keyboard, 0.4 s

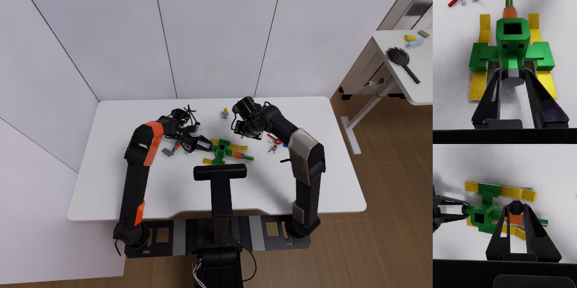R 122 786 489, -12 92 38, 96 20 -18, 17. L -19 877 475, 90 38 -24, -26 1 -97, 29. Camera 921, 1 87 49, 100 -1 0

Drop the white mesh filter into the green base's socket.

R> a70 f9 s25 i4 q20 l9 x17 L> x6
